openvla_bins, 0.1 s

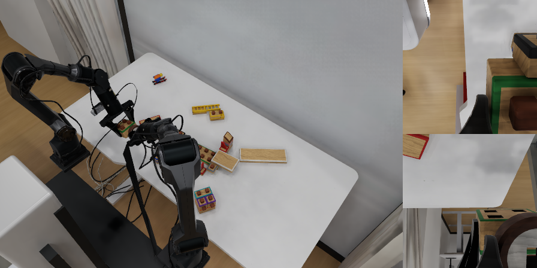R -233 -5 1236, -56 3 83, -65 60 -46, 51. L -284 -22 1287, 36 77 52, 65 -61 46, 63. Camera 1182, 0 -61 -79

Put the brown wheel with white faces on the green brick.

127 128 129 127 128 127 25 127 128 128 126 128 129 56
